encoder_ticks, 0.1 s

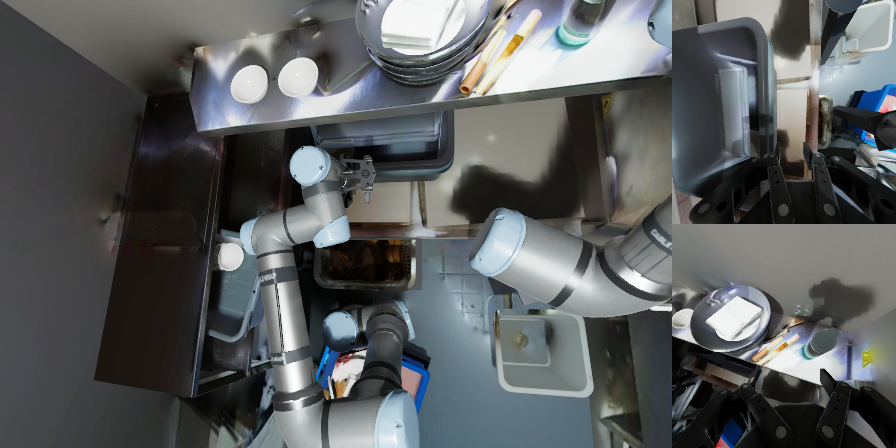R joints 44 -102 43 -52 -69 -41, 371 -362 721, 50 0 -87, -2 -100 -1, 87. L joints -95 -67 -109 -83 87 103, 361 122 341, 19 -7 -98, -92 32 -20, 40. Camera -3 -1 1206, 29 21 -93, -27 -92 -29
2546,887,2538,1451,1260,1577,87,961,1282,813,1106,3039,3221,40

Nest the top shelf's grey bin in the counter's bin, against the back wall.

done
